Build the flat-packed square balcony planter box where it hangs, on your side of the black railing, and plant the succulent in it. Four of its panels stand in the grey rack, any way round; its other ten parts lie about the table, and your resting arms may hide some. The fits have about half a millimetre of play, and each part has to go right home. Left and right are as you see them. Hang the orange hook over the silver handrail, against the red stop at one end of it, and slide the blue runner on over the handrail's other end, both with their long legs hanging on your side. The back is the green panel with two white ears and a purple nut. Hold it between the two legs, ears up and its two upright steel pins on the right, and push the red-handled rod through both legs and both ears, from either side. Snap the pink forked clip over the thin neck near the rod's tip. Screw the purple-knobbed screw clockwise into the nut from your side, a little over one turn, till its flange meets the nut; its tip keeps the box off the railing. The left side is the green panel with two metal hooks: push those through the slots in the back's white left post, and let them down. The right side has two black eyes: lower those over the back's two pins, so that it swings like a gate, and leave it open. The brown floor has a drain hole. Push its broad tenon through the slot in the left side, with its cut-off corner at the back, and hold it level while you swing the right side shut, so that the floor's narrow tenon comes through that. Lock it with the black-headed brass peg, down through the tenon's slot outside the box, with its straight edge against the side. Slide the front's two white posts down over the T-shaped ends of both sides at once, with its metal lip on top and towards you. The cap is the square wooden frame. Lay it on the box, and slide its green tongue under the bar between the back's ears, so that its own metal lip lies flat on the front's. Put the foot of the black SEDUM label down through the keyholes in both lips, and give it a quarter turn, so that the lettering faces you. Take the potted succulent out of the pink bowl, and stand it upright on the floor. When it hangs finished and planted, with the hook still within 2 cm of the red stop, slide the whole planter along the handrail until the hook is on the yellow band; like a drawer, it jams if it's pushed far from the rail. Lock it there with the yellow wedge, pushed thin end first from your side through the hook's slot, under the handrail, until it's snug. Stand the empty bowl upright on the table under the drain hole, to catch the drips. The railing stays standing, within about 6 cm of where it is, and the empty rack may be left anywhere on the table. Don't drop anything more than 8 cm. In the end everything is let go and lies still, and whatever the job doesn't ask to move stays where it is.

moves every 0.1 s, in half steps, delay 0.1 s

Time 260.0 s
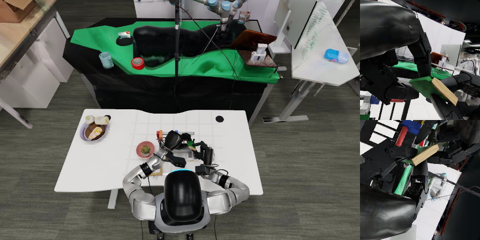C555 R520718365415499553537427558006e570721312 L511718371567569529446571455022e447716320

L512506506
L507502504
L503498503
L500496502
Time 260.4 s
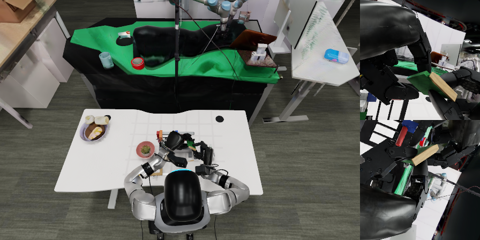C555 R520718365415499553537427558006e570721312 L512720371567569529446571455022e448716320

L502496501
hold
hold
L500498500500502498480
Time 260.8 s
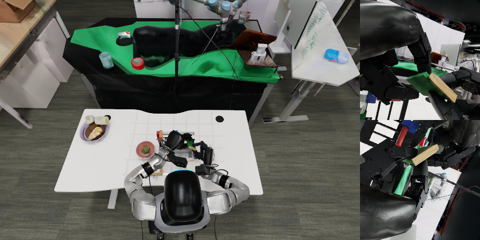C555 R520718365415499553537427558006e570721312 L512719372567569529446571456022e448716320

L500498500500502498480
L500500500500500498489
hold
hold
